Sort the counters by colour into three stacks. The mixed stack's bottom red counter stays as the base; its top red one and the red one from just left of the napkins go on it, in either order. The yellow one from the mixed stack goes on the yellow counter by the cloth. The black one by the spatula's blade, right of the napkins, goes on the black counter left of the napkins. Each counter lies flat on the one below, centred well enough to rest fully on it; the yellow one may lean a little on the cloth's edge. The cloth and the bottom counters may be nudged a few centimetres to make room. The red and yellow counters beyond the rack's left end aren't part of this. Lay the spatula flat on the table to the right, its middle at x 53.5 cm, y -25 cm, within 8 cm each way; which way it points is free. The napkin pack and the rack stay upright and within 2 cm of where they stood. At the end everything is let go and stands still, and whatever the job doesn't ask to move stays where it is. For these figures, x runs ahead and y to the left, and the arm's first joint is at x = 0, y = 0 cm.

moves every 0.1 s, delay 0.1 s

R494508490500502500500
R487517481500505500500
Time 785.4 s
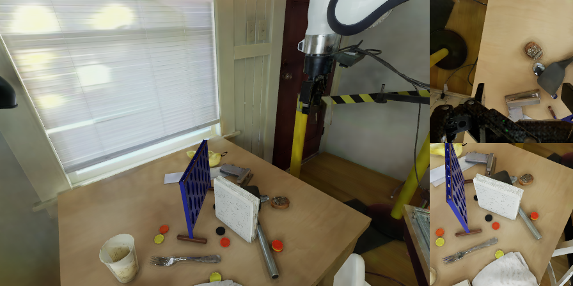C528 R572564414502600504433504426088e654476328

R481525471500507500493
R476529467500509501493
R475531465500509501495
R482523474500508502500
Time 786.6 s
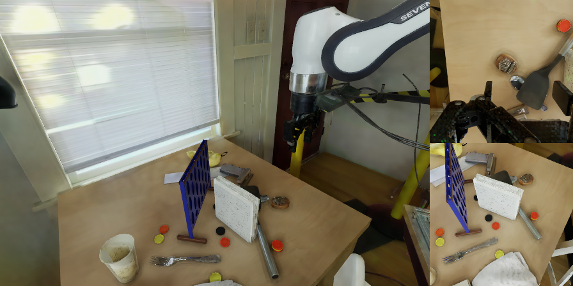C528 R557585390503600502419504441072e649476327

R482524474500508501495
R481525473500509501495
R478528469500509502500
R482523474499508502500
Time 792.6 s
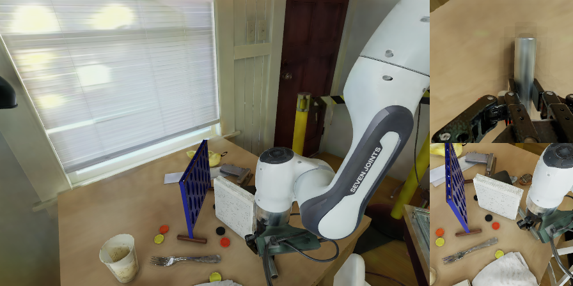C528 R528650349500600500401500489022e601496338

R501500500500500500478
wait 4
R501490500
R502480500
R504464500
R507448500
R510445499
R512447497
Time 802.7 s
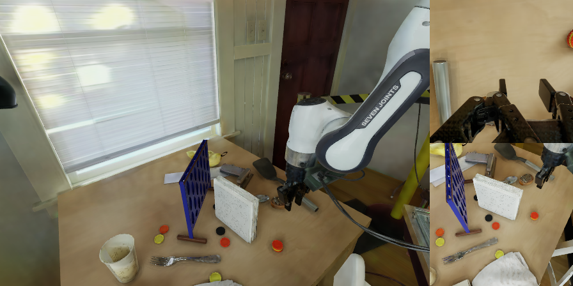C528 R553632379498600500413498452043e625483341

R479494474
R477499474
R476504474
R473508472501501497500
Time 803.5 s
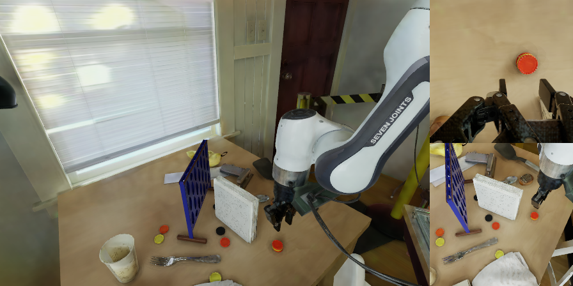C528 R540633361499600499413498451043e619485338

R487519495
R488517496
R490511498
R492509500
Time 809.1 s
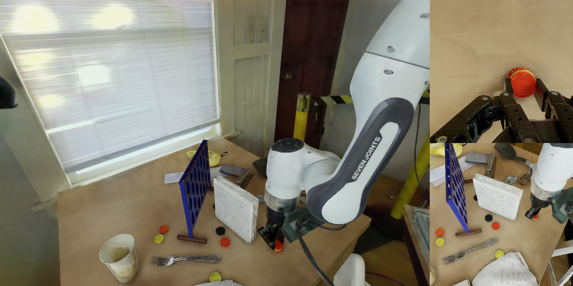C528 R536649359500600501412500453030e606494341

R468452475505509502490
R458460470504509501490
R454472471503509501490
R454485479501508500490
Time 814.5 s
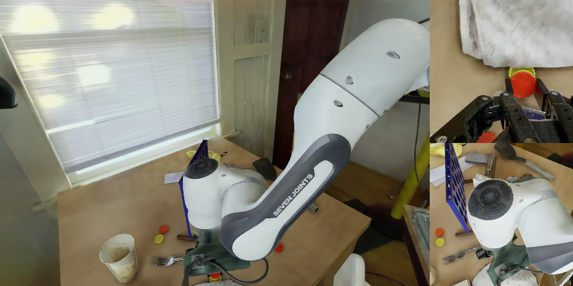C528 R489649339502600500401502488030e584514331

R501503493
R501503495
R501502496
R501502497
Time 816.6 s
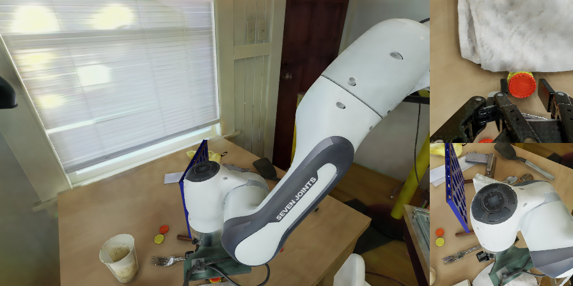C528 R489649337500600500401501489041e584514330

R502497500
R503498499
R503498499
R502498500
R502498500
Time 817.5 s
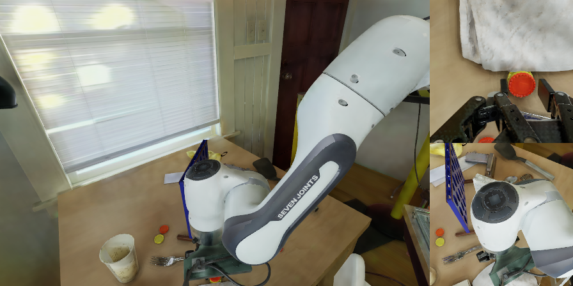C528 R489648337500600500401500489041e585513330

hold
hold
hold
hold
R499500501500500500460
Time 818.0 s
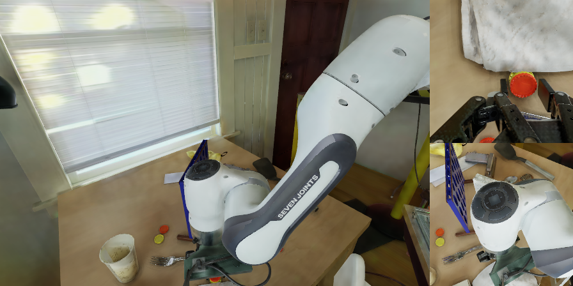C528 R489648336501600500401501489041e585513330

R499500501500500500460
R499500501500500500461
R499500501500500500470
R499500501500500500470
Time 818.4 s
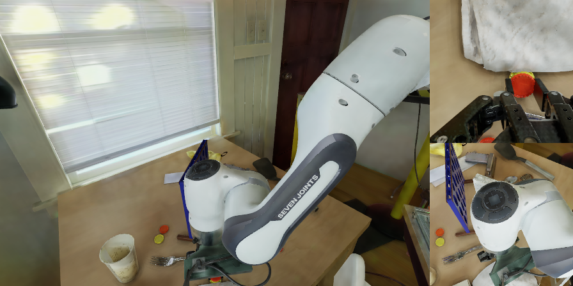C528 R489648337501600500401501489030e585513330

R499500501500500500470
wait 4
R501485501500498500490
R503471501500497500490
R515466505500495501490
R529466509501494501490
R542471512501493500490
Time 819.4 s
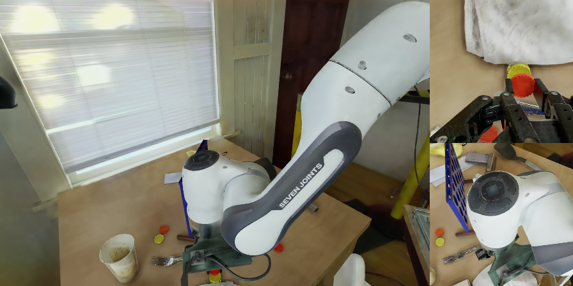C528 R490642338500600501401501487030e588509330

R539481509501494500490
R543488509501494500490
R545493510501494501490
R549496512501493502490
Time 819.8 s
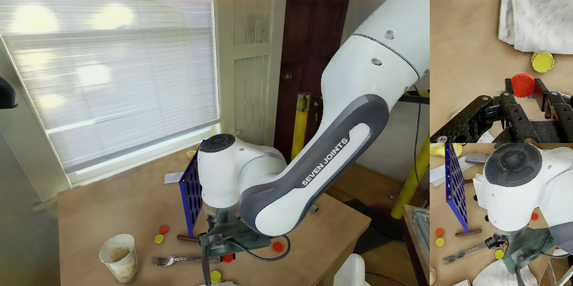C528 R500636341502600502401503483030e595501331

R541497511501494503490
R542497513501495503490
R543497514501495503490
R547498517501494503490
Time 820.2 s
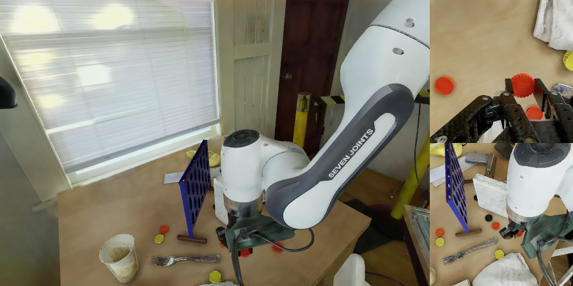C528 R511635345502600502402503479030e601495332

R539498514501495503490
R539501516500495503490
R540503518500496503490
R541506520500496503490
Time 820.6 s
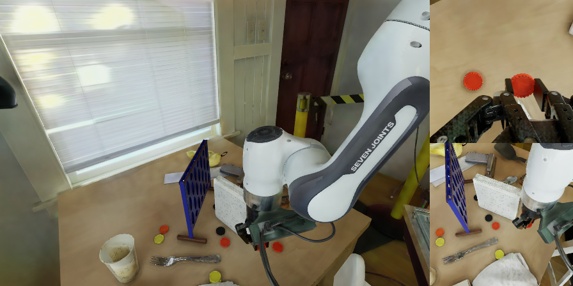C528 R523636349502600503403503476030e607491333

R535505518500496502490
R527509516499498502490
R519512514499499503490
R513514512499499503490
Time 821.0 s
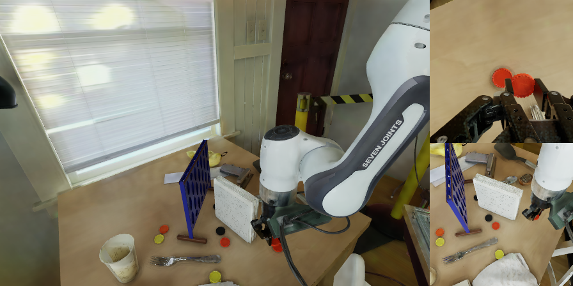C528 R533639354503600502403503474030e610489335

R510515511498499503490
R507515509498500503490
R502512507
R499513505
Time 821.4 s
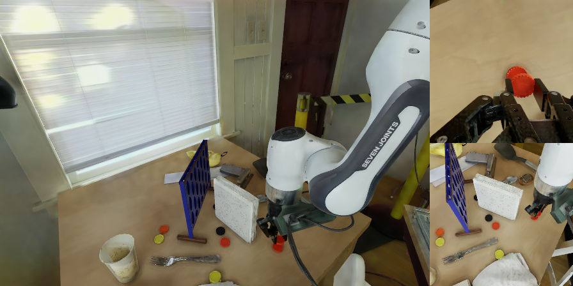C528 R537642357503600501403503475030e610489337

R496513503
R495514503
R495515503499501502490
R495516504
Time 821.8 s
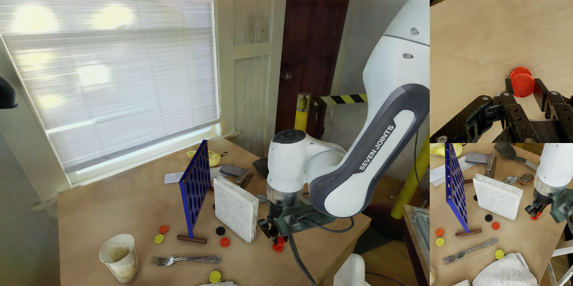C528 R538644358503600501403503475030e609490338

R494514504
R493511505
R492508505
R492506505
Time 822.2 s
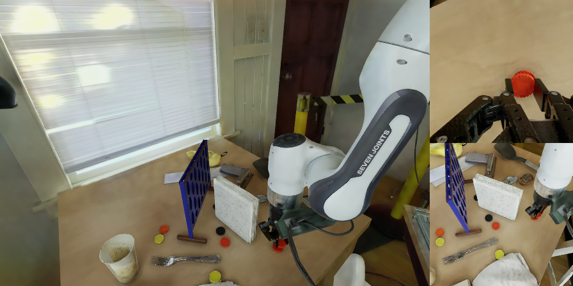C528 R539646357503600500403503476030e608491338

R492506504
R492506504
R493506504
R496504503
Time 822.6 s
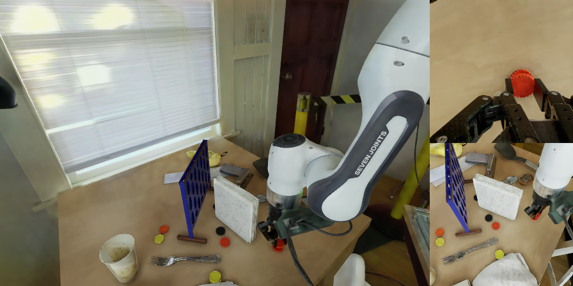C528 R538647358501600500403501476030e607492338

R498502503
R499500501
hold
hold
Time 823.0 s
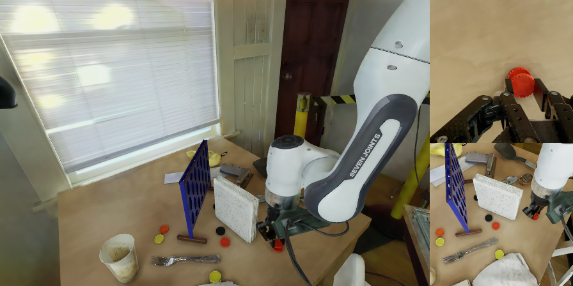C528 R537648359501600500403501476030e606493339

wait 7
R501502499
R501505499
R502506499
R502508499
R501507499
R501506499
R501505499501500500516
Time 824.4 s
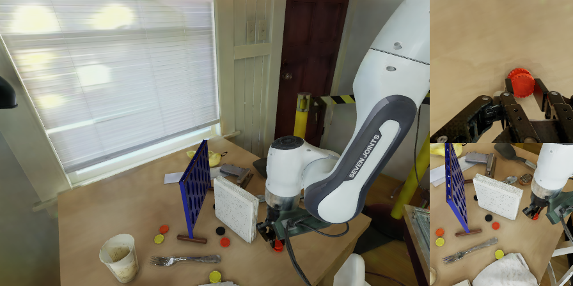C528 R537648358501600500403501476030e605493339

R500505499501500501516
R500505500501500501516
R501504500500500500510
R502503501
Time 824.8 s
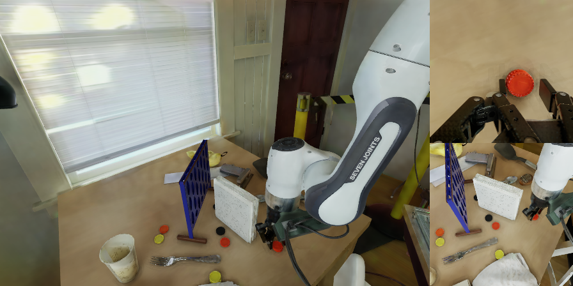C528 R537649358500600500403500475045e605494339

hold
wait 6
R501486497501501500500
R501473494502501501500
R492461486508505502500
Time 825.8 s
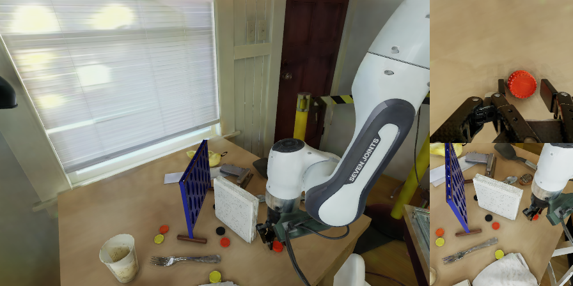C528 R537649358500600500403500475046e605493338

R486451477513509502500
R477457473514514501500
R470465474513517500500
R472477484510516499500
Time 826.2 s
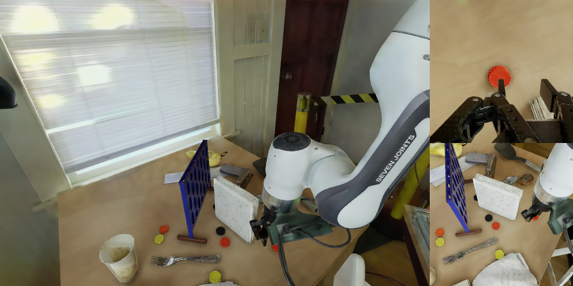C528 R530639353497599511401499484046e609490331

R466486497507517499500
R460492506506518498500
R460497509505517498500
R455503511503518498500
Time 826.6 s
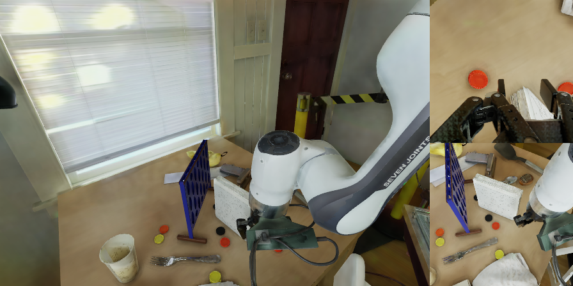C528 R520633350499598517400499500046e607490326

R453507510501519498500
R455508510500518498500
R457513516496517498500
R461518522493516499500
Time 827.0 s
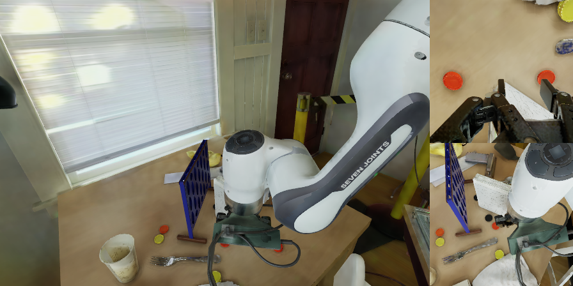C528 R508633353502598518401499517046e600496326

R466521526491514500500
R476517519493509500500
R484519513494505499500
R489519506494503499500
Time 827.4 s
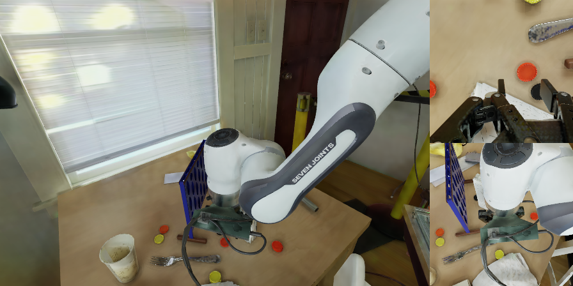C528 R500637361502599512405498530046e593503329

R491519503494502499500
R493517503494501499500
R493515503495501500500
R494510501496500500500
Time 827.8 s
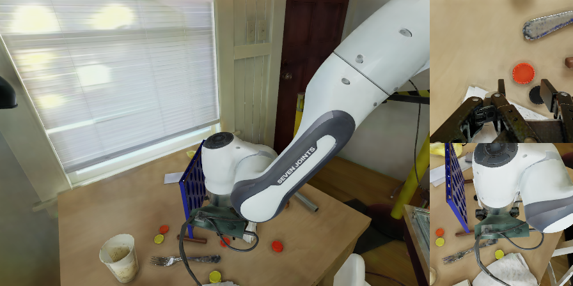C528 R499642363502600508406499533046e590507332

R494509499497500500500
R494509498
R494510498
R494511499
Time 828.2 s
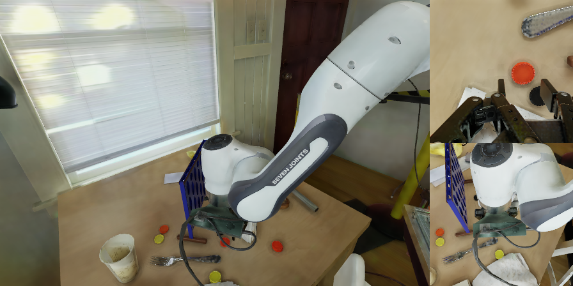C528 R498645364503600507406500534046e588509333

R494511499
R494509499
R495506498
R495504497
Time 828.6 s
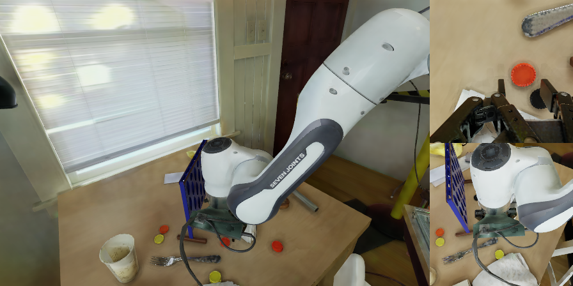C528 R498647365503600507406500534046e587510333

R495502496
R495502496
R495502496
R496502497
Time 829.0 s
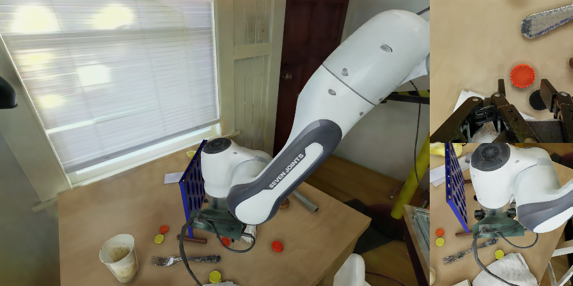C528 R498647365503600507406500534046e587511334

R498502499
R499501499
hold
hold
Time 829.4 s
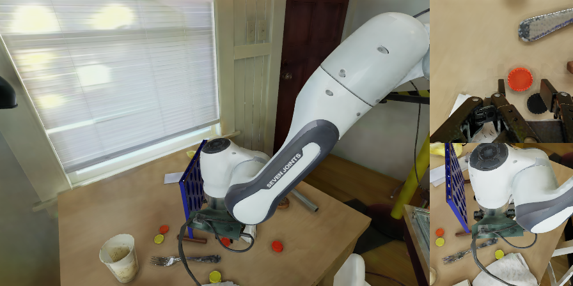C528 R497648364502600505406500533046e587512334

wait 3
R502505500
R502510501499501500500
R502511501
R501509501
R499506502
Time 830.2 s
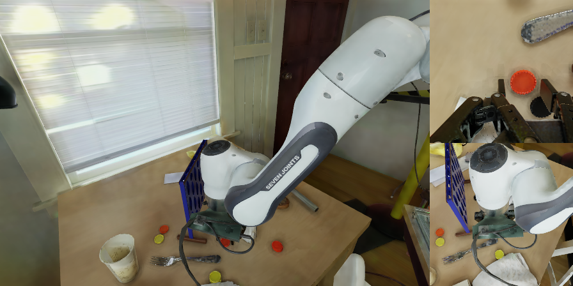C528 R498650364503600505406501534046e586512335

R497503501
R496501501
R497500501
R497501501501500501460
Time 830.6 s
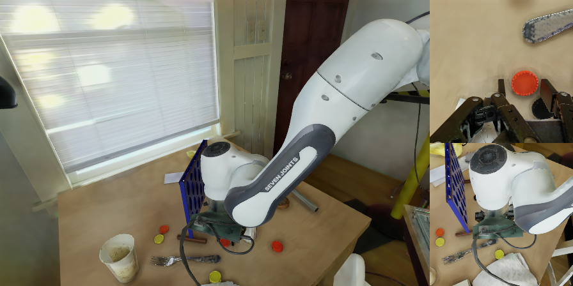C528 R498651364503600504406502534046e586513335

R498501501501500501460
R499501500501500500460
R500501500500500500466
R500501500500500500470
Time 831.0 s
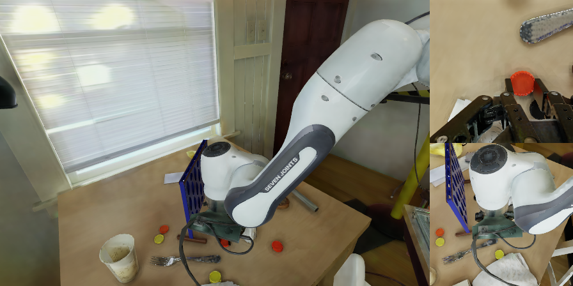C528 R497651364502600505406501534030e586513335

R500501500500500500470
R500501500500500500470
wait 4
R499488496501497500490
R498475492502494499490
R503463483505487498490
R510453476509482497490
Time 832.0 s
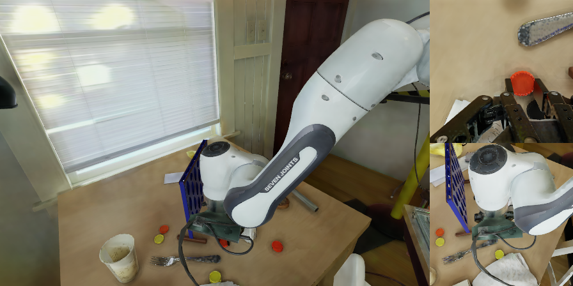C528 R496650364502600505405500531030e586512334

R522453471510478496490
R534458471511476496490
R545467478509475497490
R550473484508474498490
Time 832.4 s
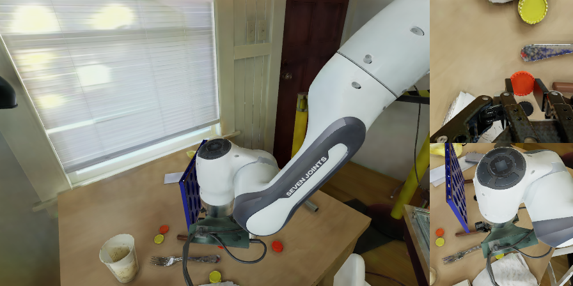C528 R496640355500599514400499510030e590506329

R552479492505473499490
R552481496503473499490
R551483500500473499490
R550484502499472499490
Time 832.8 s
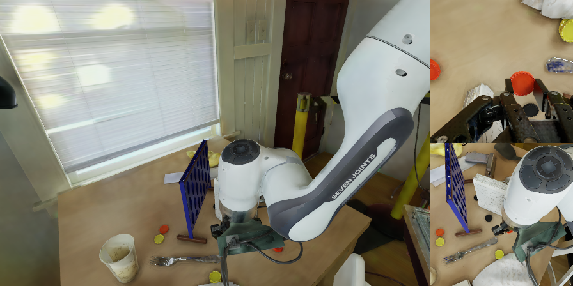C528 R506637352497598518401500483030e598498327

R549486505497472499490
R548487505496472499490
R546489505496473498490
R545491505496473498490
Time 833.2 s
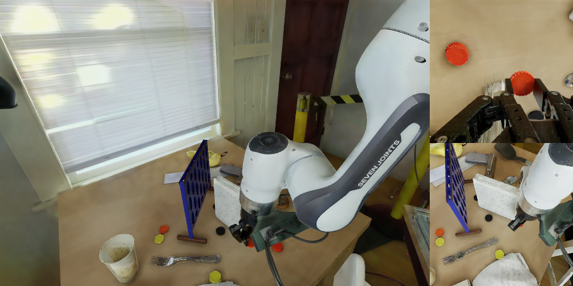C528 R517636353494599514410501456030e604493330

R543493504495473497490
R541495504495473497490
R538499505496473497490
R536502505496473497490
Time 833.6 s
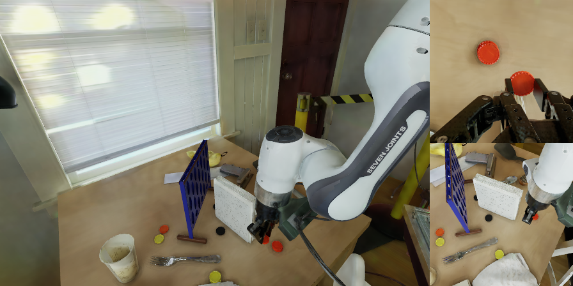C528 R526637356494600508425501433030e609490335

R531507503497476498490
R525509502498480499490
R519510501499484499490
R515510499499487499490
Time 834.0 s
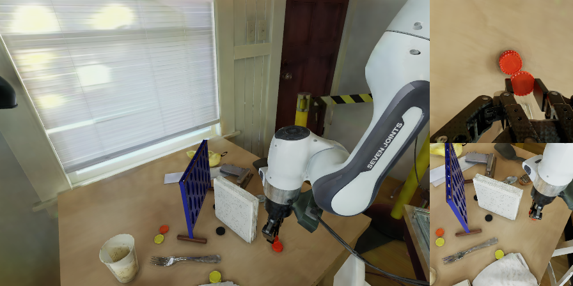C528 R533640358495600504443501418030e611490338

R511507499499492499490
R508506499500494500490
R507506500500495500490
R506507500500495500490
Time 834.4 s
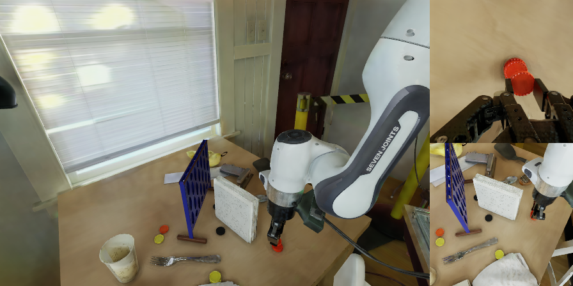C528 R535643358496600503451500413030e610490340

R506508501500495500490
R506509501500495500490
R506506502500496500490
R505503502
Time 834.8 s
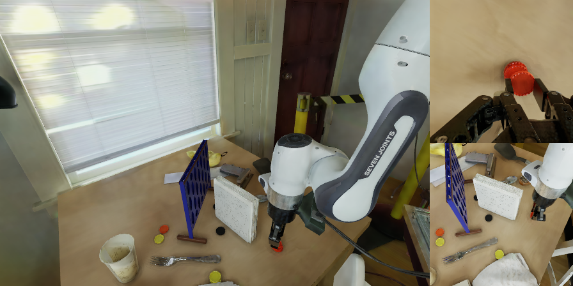C528 R535646358496600502454500411030e608492341

R504500502
R504498501
R503498501
R503498501
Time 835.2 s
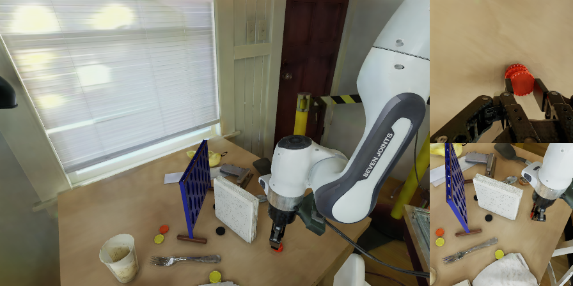C528 R536647358496600502455500411030e608492341

R504498502
R504498501
R503498501
R503498499
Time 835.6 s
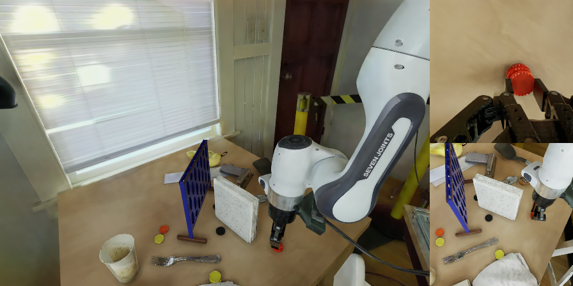C528 R536647358496600502456500410030e608492342

R502497499
R502497499
R502497500
R501497500
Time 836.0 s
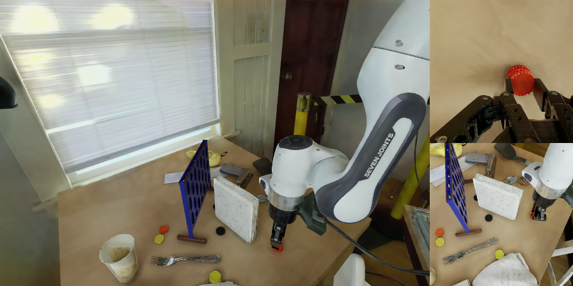C528 R536647358496600502456500410030e608492342

R501498500
hold
hold
hold
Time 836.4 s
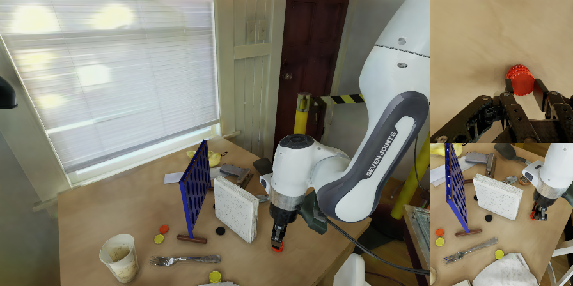C528 R537646358495600502456500410030e609492341

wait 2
R499504501
R499507501
R499508501
R499510502
R498509502
R498509502
R497508502501500500515
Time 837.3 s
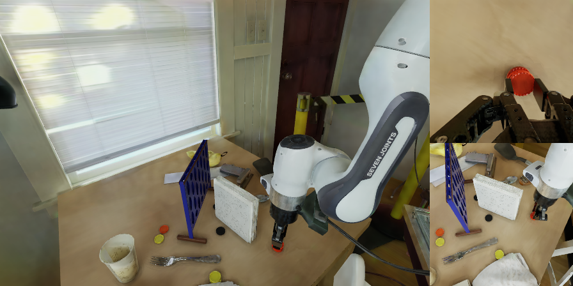C528 R537647358496600502456500410030e609492341

R497508502501500500515
R497507502501501500515
R497507502500501500510
R497507501
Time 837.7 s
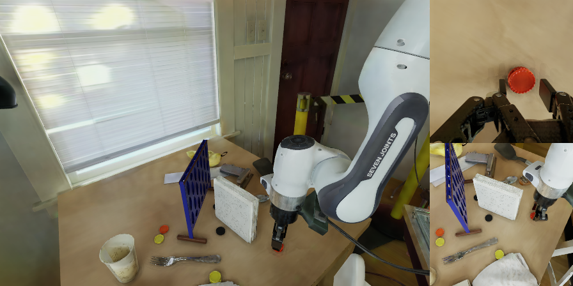C528 R537647358495600502457500410045e608492342

R497505500
R496503500
R496501500
R497500500
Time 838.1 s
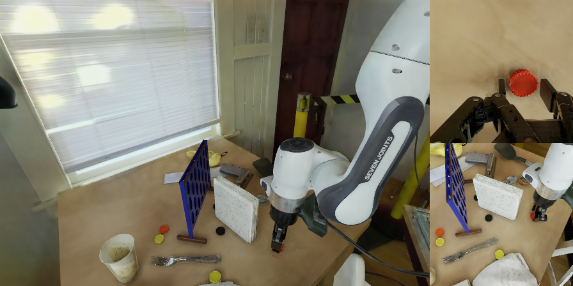C528 R537649358496600502456500410045e607493342

hold
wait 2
R501487501500495500500
R502475502501489500500
R501465509501482502500
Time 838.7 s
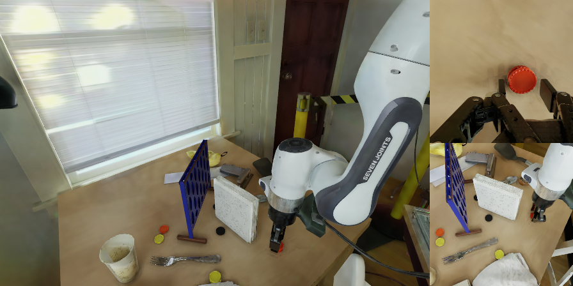C528 R536648358495600503457500410045e607493342

R502458516501476503500
R502460525501473504500
R504466531501472505500
R503474533501472506500
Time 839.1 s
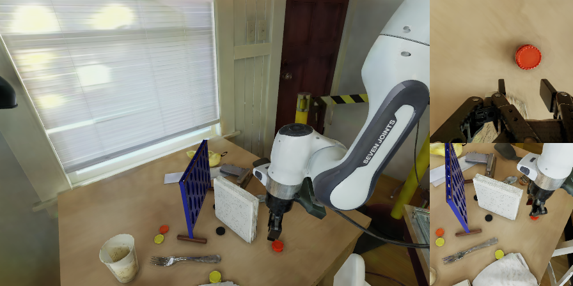C528 R532639364490599503478501402045e613490343

R501480533500472507500
R495484534499472508500
R488486536499472510500
R481488538498473511500
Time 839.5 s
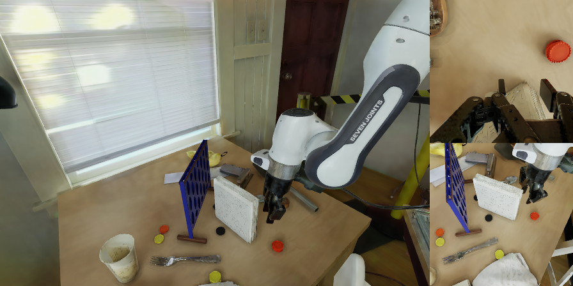C528 R532634374483599500505501400045e618489349

R475492539497473512500
R470497538496474513500
R467499537494474513500
R472500527494481510500
